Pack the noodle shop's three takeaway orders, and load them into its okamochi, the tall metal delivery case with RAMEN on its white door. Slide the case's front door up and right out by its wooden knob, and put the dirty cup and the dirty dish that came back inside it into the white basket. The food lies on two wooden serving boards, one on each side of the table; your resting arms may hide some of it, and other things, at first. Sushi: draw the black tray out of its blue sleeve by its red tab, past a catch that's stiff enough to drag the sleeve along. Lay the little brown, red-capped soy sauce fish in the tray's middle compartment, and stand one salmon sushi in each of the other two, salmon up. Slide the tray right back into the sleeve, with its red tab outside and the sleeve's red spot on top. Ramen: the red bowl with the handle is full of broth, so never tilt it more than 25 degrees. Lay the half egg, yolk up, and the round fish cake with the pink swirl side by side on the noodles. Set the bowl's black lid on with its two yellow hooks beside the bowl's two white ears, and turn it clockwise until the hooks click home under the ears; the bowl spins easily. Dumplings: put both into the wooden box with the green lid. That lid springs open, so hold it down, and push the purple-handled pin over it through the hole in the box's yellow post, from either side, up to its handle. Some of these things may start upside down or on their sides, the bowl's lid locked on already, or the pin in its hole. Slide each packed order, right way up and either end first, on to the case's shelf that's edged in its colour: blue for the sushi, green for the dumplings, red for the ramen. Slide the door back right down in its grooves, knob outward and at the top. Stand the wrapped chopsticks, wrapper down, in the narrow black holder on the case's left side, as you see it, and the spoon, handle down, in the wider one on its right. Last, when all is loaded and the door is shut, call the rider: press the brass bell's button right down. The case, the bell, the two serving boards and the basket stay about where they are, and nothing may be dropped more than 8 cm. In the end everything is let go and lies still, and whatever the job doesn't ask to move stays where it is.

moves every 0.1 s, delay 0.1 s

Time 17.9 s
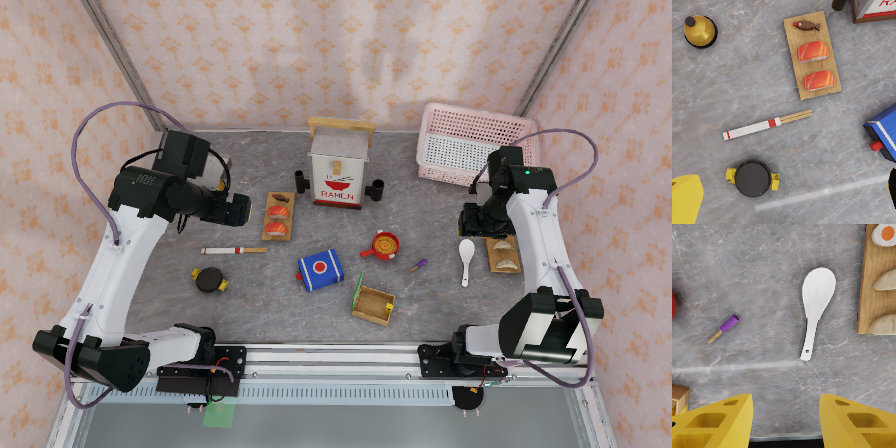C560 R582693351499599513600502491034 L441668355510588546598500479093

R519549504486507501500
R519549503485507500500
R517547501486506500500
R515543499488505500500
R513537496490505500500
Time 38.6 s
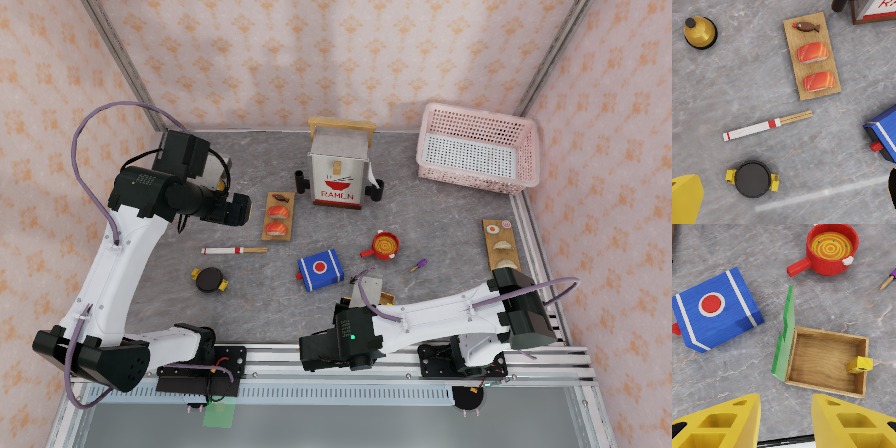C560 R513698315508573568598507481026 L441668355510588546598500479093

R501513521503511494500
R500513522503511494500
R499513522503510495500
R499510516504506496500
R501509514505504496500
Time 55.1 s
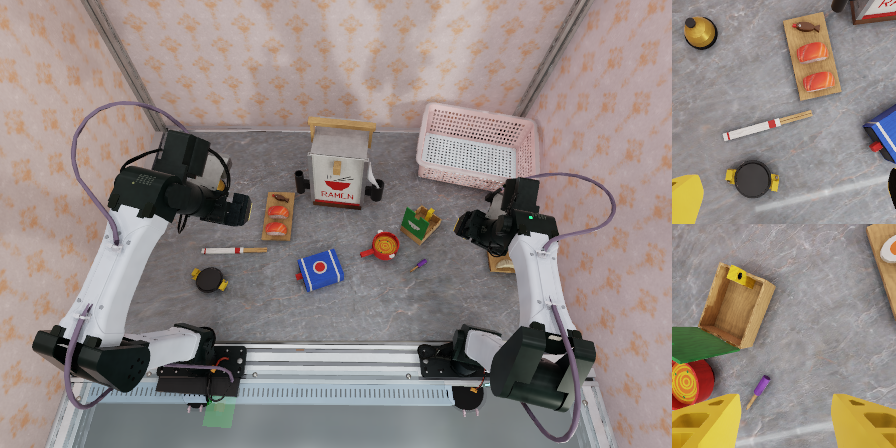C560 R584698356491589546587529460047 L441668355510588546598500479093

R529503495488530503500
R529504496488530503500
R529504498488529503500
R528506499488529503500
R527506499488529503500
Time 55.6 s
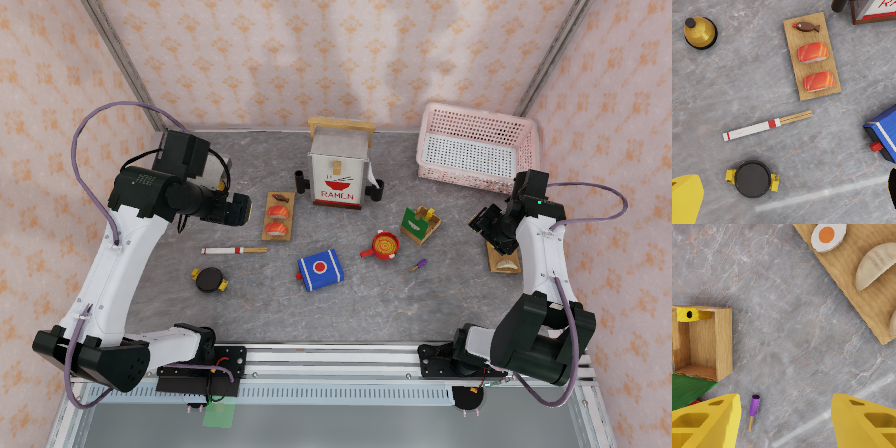C560 R593702357498594535568527432047 L441668355510588546598500479093

R527507498487529502500
R527506498487529502500
R528506498486529502500
R528507496486530503500
R527507495485529503500
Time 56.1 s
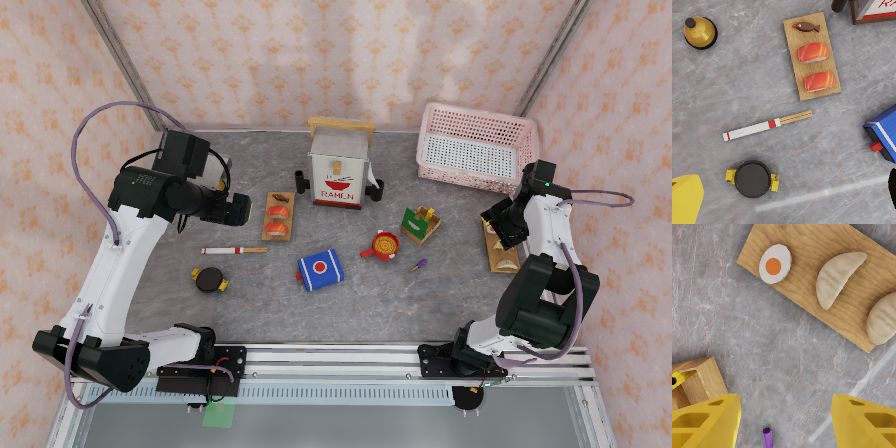C560 R603706362502597524542521412047 L441668355510588546598500479093

R525508493485529503500
R525507494485529503500
R525506494485529503500
R524508494486526502500
R520509493487522501500
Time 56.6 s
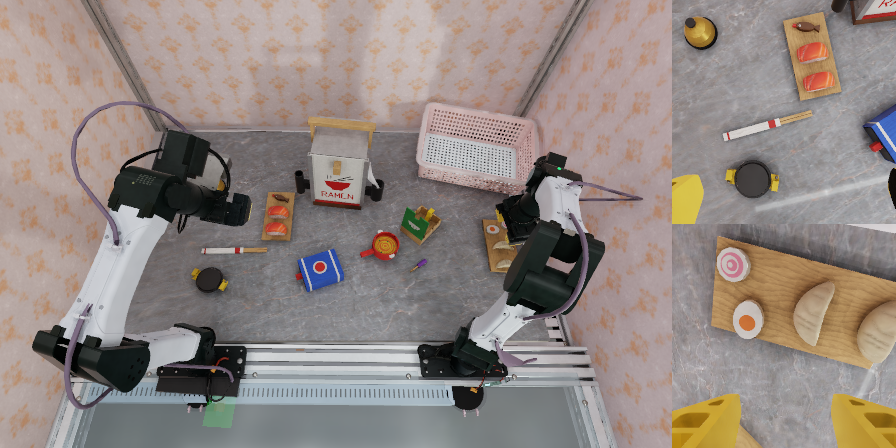C560 R613711366502599513512513401047 L441668355510588546598500479093

R515509491488518501500
R513507490489515501500
R509506488491510500500
R506506485491507500500
R504506485491505499500
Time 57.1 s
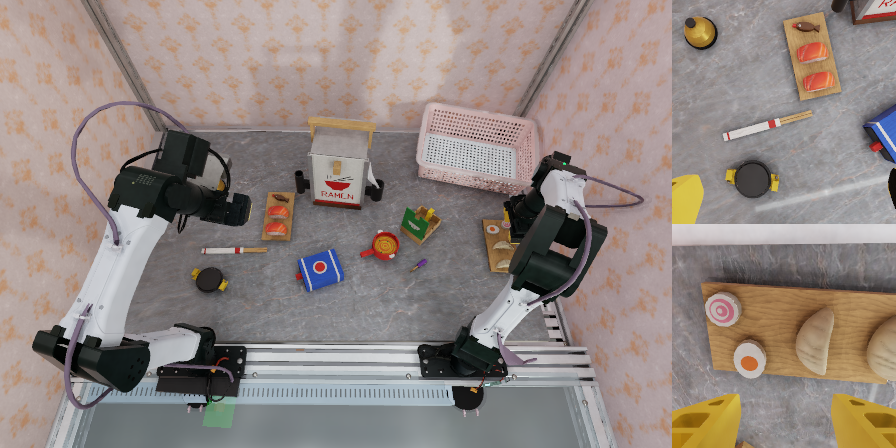C560 R616715368501600508498508400047 L441668355510588546598500479093

R503509485491504500500
R504511484491504500500
R503512485492503500500
R503510485492503499500
R503508486493503499500
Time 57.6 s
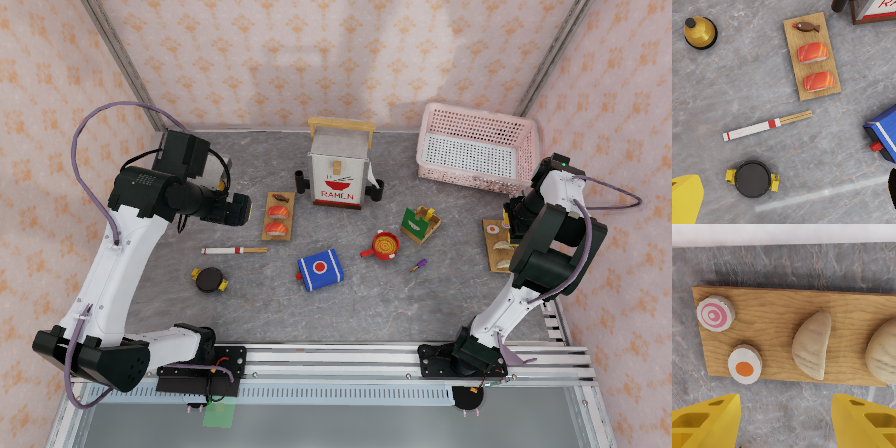C560 R616717367500600506498506400047 L441668355510588546598500479093

R503506487493503499500
R503506487493503499500
R503506486493503499500
R503506486493503499500
R503505487493503499500
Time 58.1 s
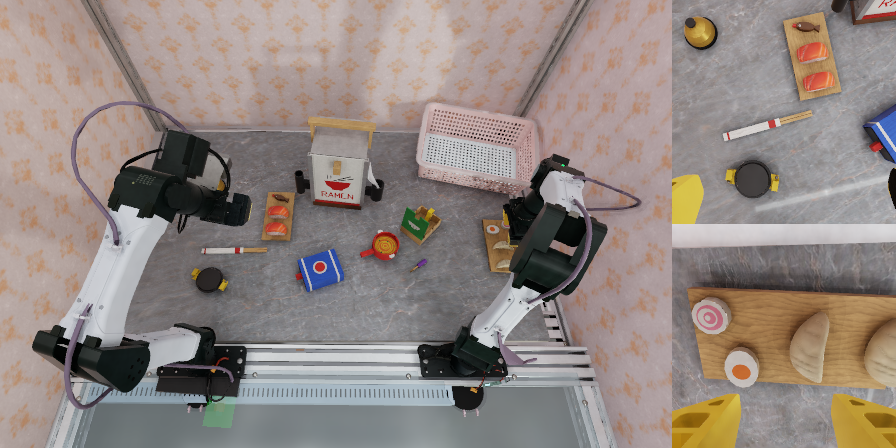C560 R617718366501600505497505400047 L441668355510588546598500479093

R501503489495502500500
R499501491496501500500
R498500493497501501500
R497499495
R498499497
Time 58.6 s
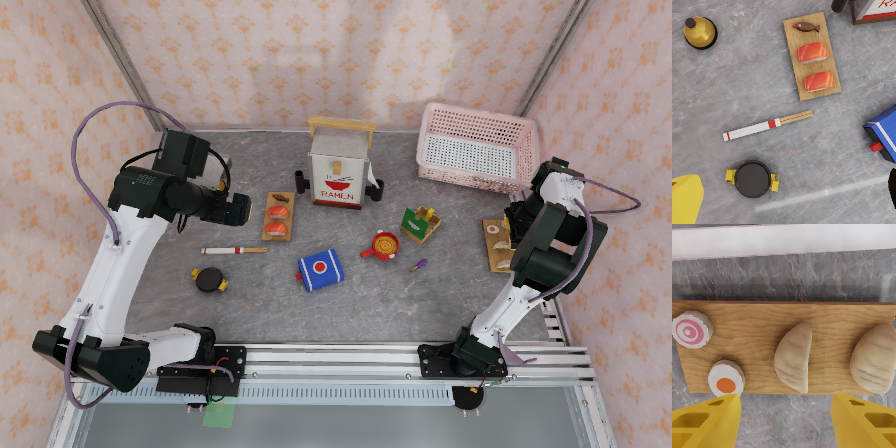C560 R617719364501600501495501400047 L441668355510588546598500479093

R499499498
hold
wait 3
R501505504502500499500
R503511507503500498500
R503518507503500499500
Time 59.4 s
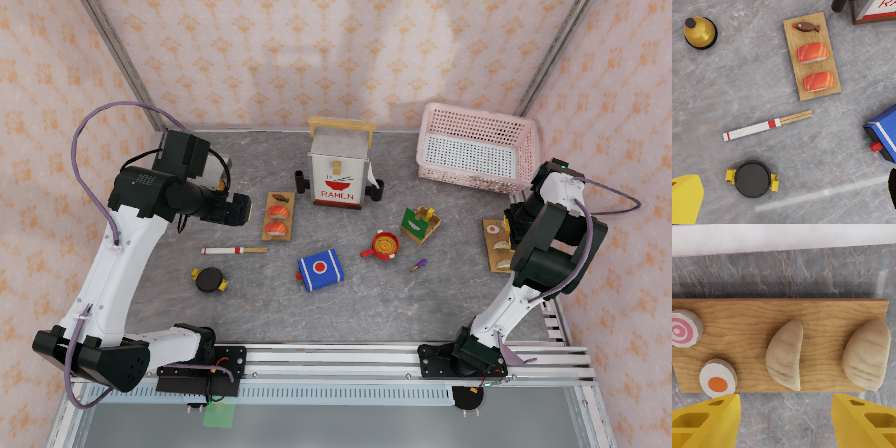C560 R617720362500600499495499400047 L441668355510588546598500479093

R504519510504500498500
R505519512504500498500
R505515512505500498500
R505512511504500498500
R504511510504500498500
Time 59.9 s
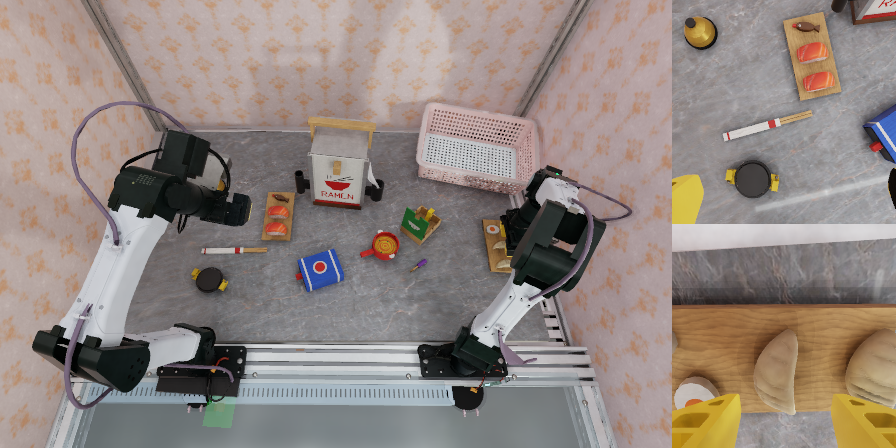C560 R617725362500600498495498400047 L441668355510588546598500479093

R503512508503500498500
R502513507
R502513507502500499500
R503509508503500499500
R504506509503500498500
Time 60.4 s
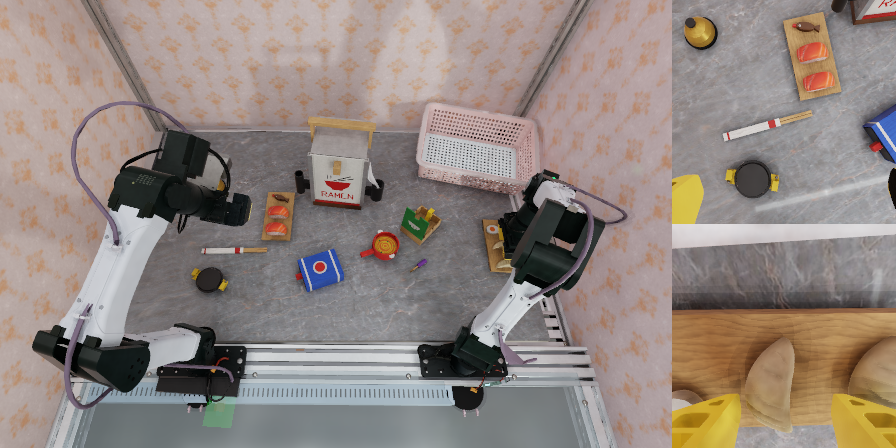C560 R616729361499600497494497400047 L441668355510588546598500479093

R504504509504500498500
R504504509504500498500
R503504509503500498500
R503503509503500498500
R503503507503500499500
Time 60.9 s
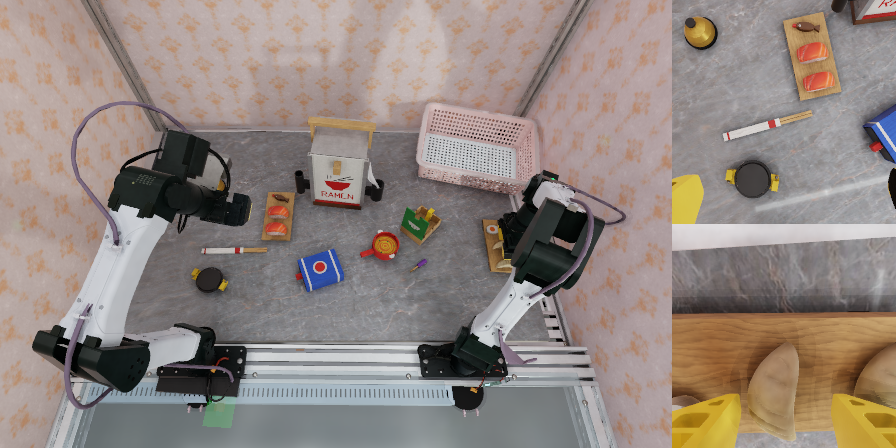C560 R617729362500600498494498400047 L441668355510588546598500479093

R502502506
R501501504
hold
hold
hold
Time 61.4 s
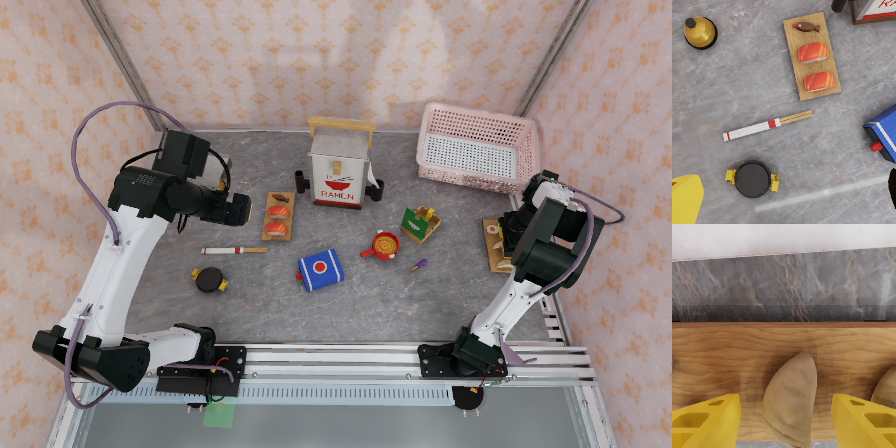C560 R617730364501600500494500400047 L441668355510588546598500479093

hold
R499499500500499500495
R499499500500499500495
R499500500500499500492
R499499500500499500492
R499499499500500500492
R499500499500500500492
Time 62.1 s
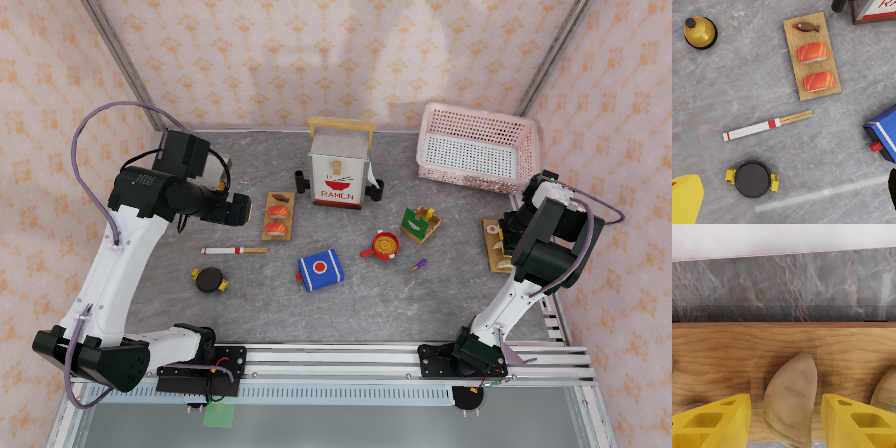C560 R617730364501600500494500400034 L441668355510588546598500479093

R500500499500500500492
R500499499500500500492
R500499500500500500492
R499499500500500500492
R500499500500500500492
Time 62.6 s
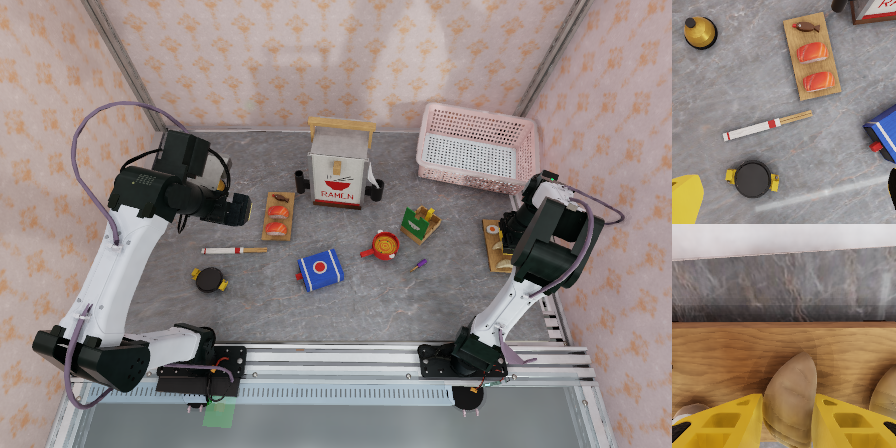C560 R617730364501600500494500400023 L441668355510588546598500479093

R500499500500500500495
R500499500500500500495
R498493497499500501506
R497486494497500501500
R496475496498498501500
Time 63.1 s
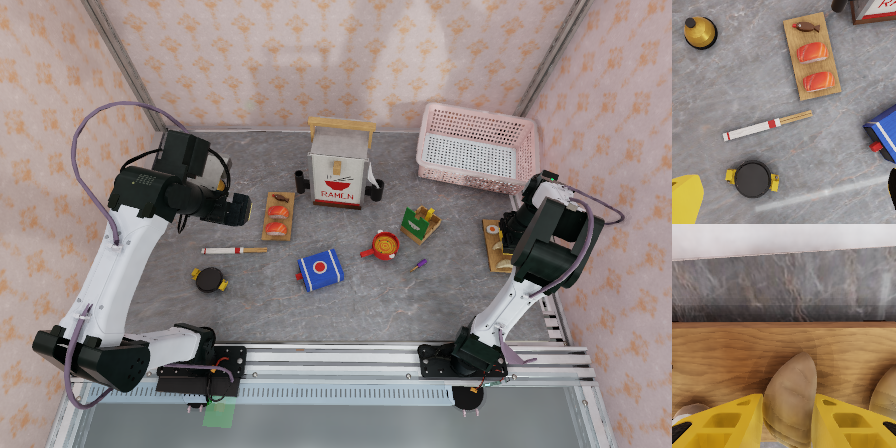C560 R617730363501600500494500400023 L441668355510588546598500479093

R494465498499497501500
R483465506501490500500
R469468512502483499500
R469476510502483499500
R466480510501482499500
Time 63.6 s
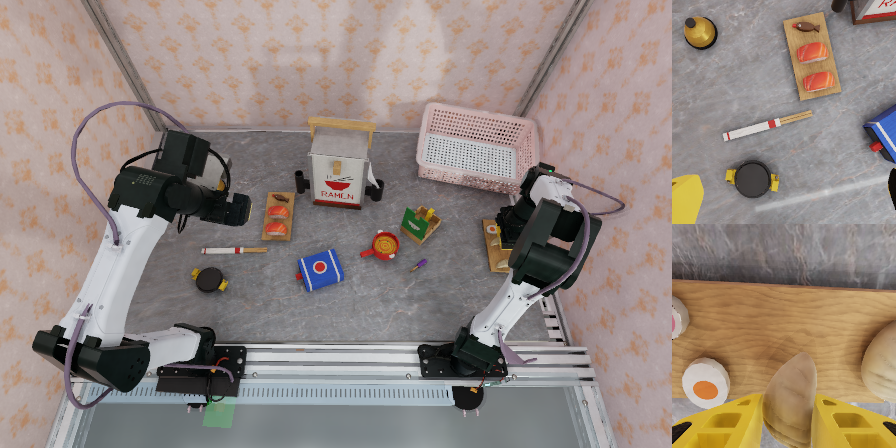C560 R610724366500600499506499400023 L441668355510588546598500479093

R467481510502481499500
R470481508502483500500
R465480510502481500500
R463480510501480500500
R468481510502482500500
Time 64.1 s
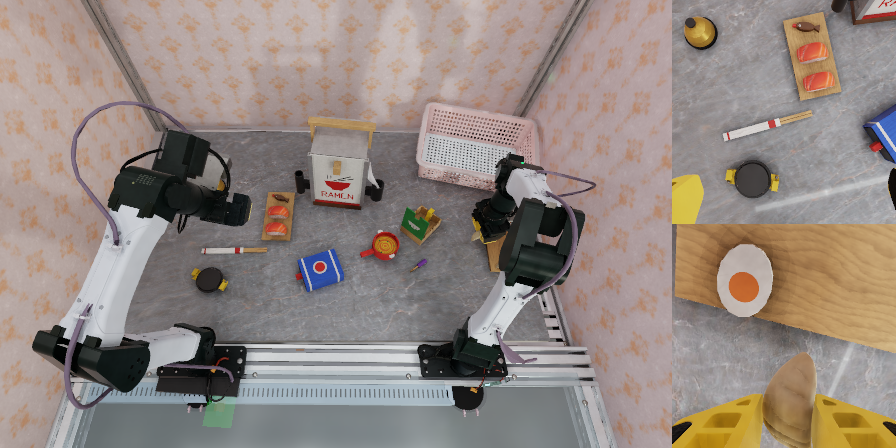C560 R597723369500600498527498404023 L441668355510588546598500479093

R465481511502481500500
R463482510501480500500
R468483509501482500500
R465484511501481500500
R464486510500480500500
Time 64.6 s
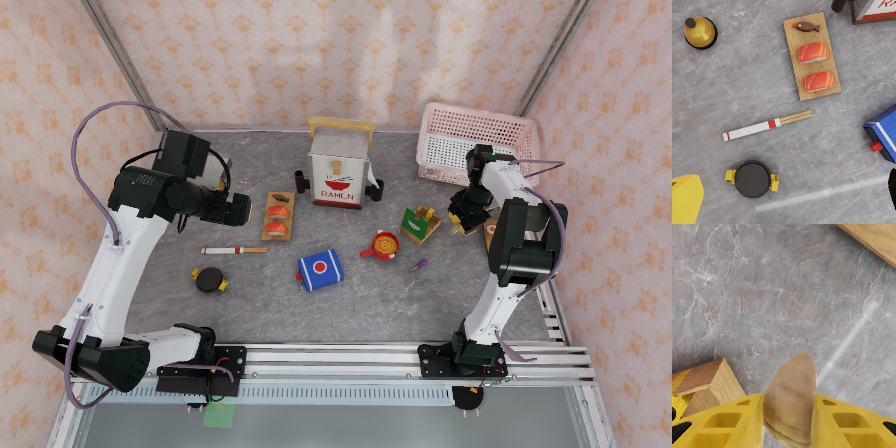C560 R584719374501600501549500413023 L441668355510588546598500479093

R468488509500482500500
R468493509499483500500
R474497507498485500500
R476498508498487500500
R479498507499488500500
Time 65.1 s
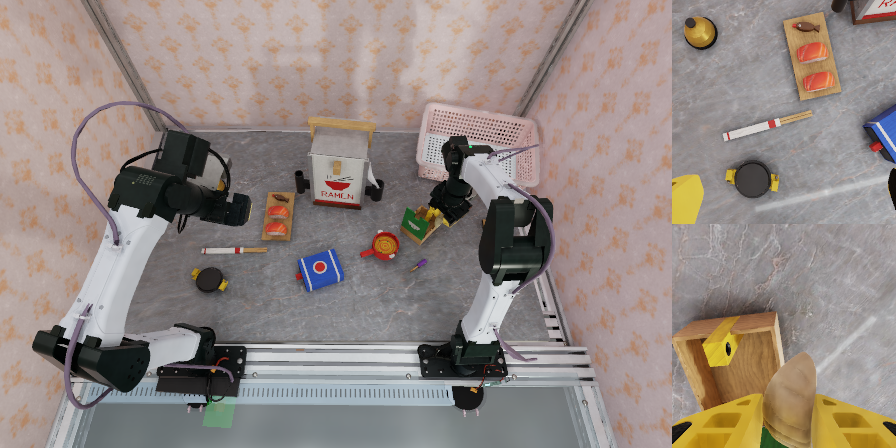C560 R572717378500600502565502424023 L441668355510588546598500479093

R482497506499490500500
R488497504499493500500
R492500502499495500500
R494503500498496500500
R494506500498496499500
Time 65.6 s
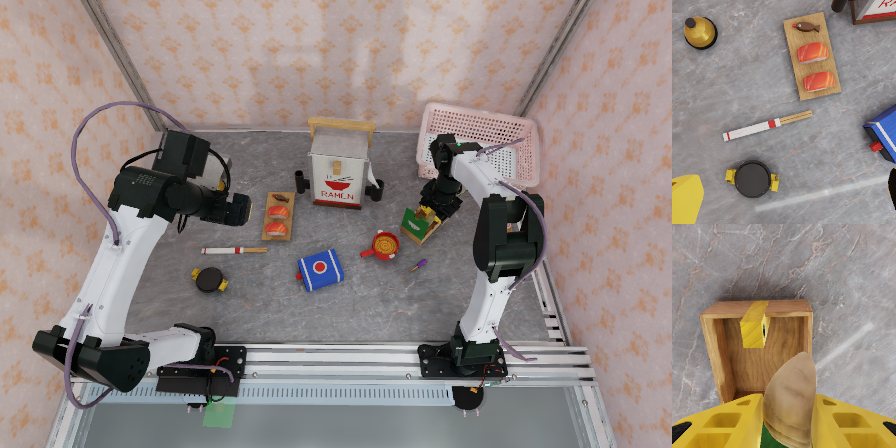C560 R568718380500600503570502428023 L441668355510588546598500479093

R494508500498496500500
R494510500498497500500
R495510500499497500500
R495508500
R495507501
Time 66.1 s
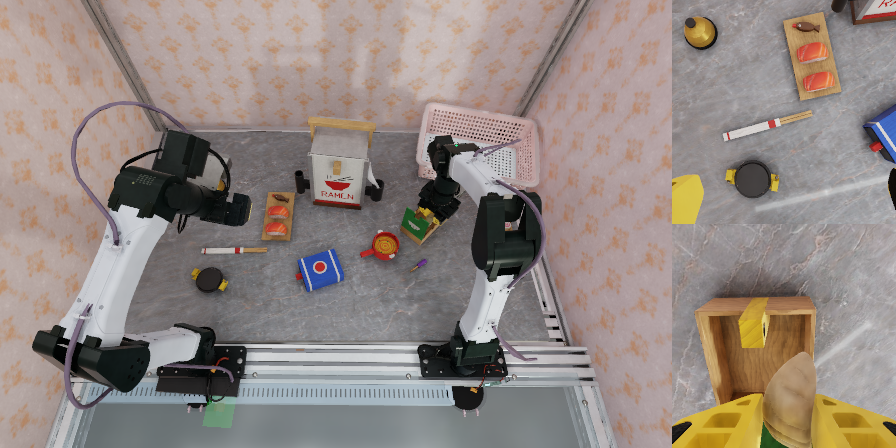C560 R567720379500600501571500429023 L441668355510588546598500479093

R495505502
R496505503
R496505502
R496505502
R496504502
R498502501
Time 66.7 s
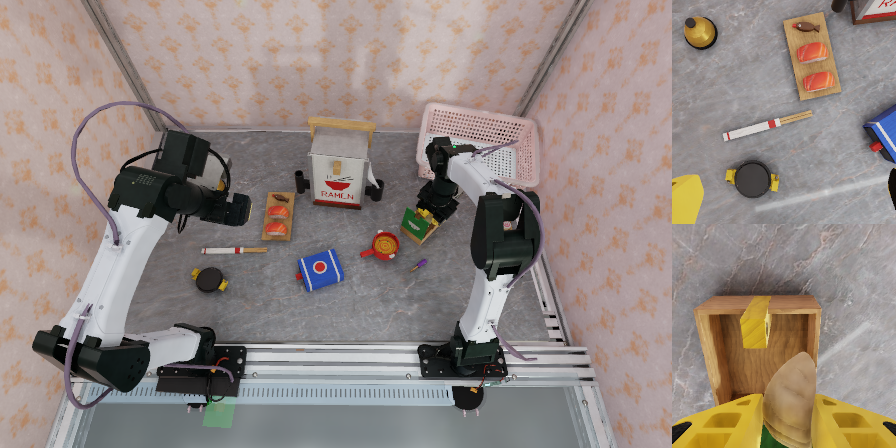C560 R566721380500600501572501430023 L441668355510588546598500479093

hold
hold
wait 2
R502505502
R503508503501501500500
R503510504
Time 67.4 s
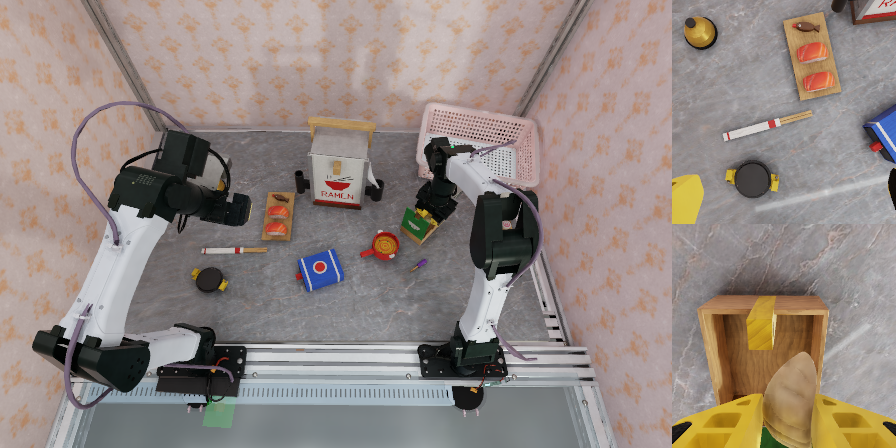C560 R566722380500600501573501431023 L441668355510588546598500479093

R504511502
R504509501
R504509500
R504509499500502500500
R504507500
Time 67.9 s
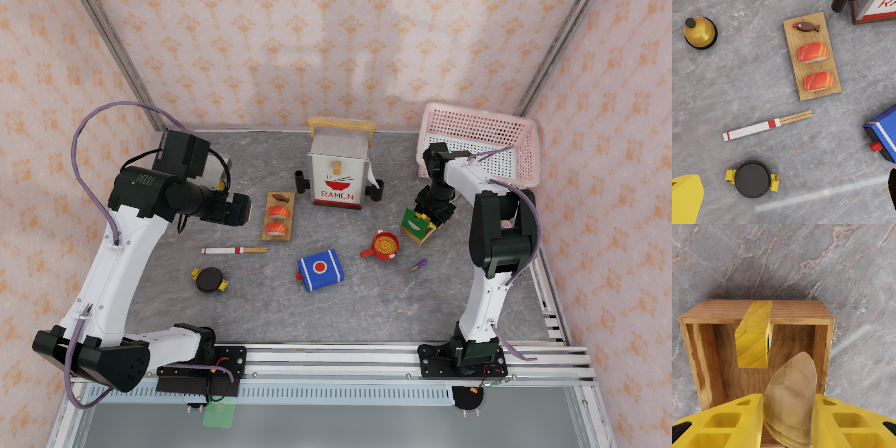C560 R566726379500600501573501431023 L441668355510588546598500479093

R503504501
R503502501
R503501502
R503501501
R503501501
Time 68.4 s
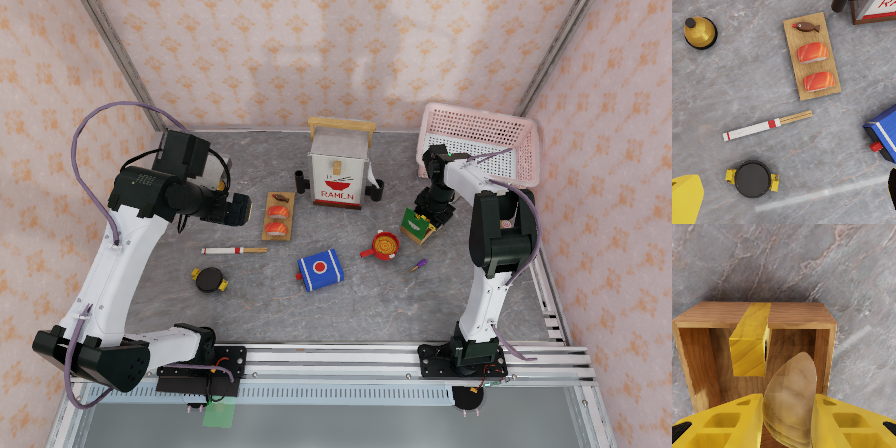C560 R566727380500600501573501431023 L441668355510588546598500479093

R503500501
R503500500
R503500500
R502500500
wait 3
R500500500499500500522
